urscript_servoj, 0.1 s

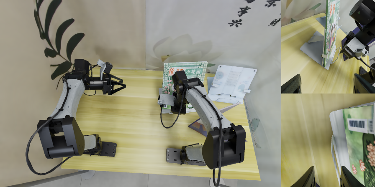R joints 17 86 62 -70 -3 -69, 220 -155 94, -8 3 -100, 99 -7 -9, 32. L joints 11 82 57 -52 73 37, 285 122 213, 25 -93 -28, -70 -37 61, 61. Camera -34 13 863, 39 2 -92, 9 -100 2
servoj([0.2959, 1.5026, 1.0800, -1.2221, -0.0495, -1.2063]) # right
rq_move(172) # right
servoj([0.1937, 1.4273, 1.0026, -0.9145, 1.2753, 0.6457]) # left
rq_move(97) # left

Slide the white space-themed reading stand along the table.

servoj([0.3373, 1.4817, 1.0495, -1.1513, -0.0134, -1.2661]) # right
rq_move(94) # left
